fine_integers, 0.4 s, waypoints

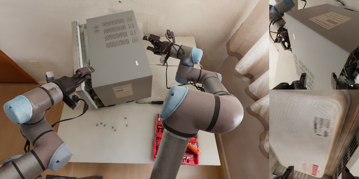R 810 -99 226, 46 86 -20, -8 27 96, 88. L 507 139 346, 78 -38 -50, -19 61 -77, 51. Camera 154 -111 915, 45 7 -89, 7 -100 -4
80967,-9933,22585,3189,21279,16527,8760,50687,13939,34573,-6918,21186,-9004,5120

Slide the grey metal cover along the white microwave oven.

80431,-9472,25585,2833,21607,15688,8760,50703,13923,34568,-6837,21217,-8867,5160
